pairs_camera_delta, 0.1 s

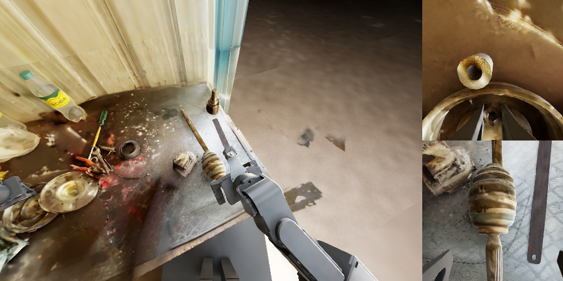R 58 113 450, -26 -1 97, 88 -41 23, 99. L -639 188 499, -17 31 93, 77 -56 32, 16. Base. Camera 572, 0 -50 -87

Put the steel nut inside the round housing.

R: position x=+0 y=+0 z=+0 rotation rx=-0.1 ry=+0.0 rz=+0.0 grip=+1 | L: position x=-2 y=-1 z=+2 rotation rx=+0.2 ry=-0.1 rz=-0.1 grip=-16 | base forward=+0 left=+0 turn_left=+0.0
